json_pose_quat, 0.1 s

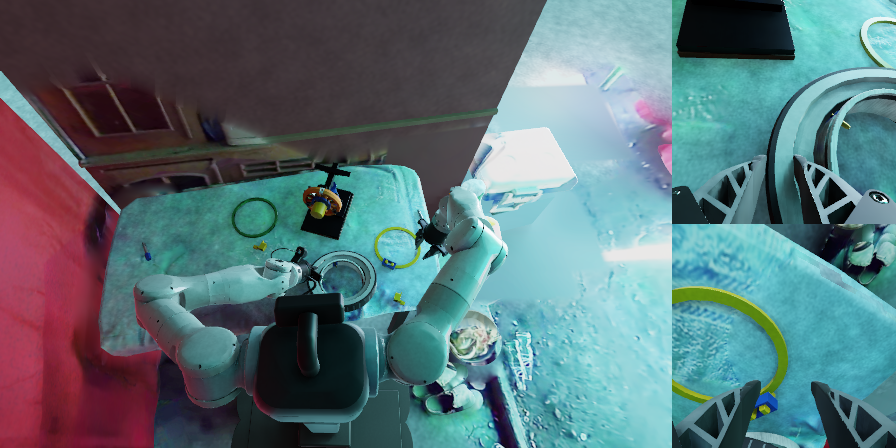R 424 -357 77, -14 30 -94, -90 -43 0, 42. L 396 13 51, 46 -42 -79, -48 -86 18, 21. Camera -169 -33 1320, 50 -3 -86, -5 -100 0
{"right": {"position": [0.424, -0.357, 0.077], "rotation": [0.091, -0.832, 0.527, 0.144], "gripper": 0.042}, "left": {"position": [0.396, 0.013, 0.051], "rotation": [0.160, 0.921, -0.210, 0.285], "gripper": 0.021}}

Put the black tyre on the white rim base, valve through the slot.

{"right": {"gripper": 0.041}, "left": {"position": [0.397, 0.014, 0.053], "rotation": [0.164, 0.926, -0.203, 0.272], "gripper": 0.006}}
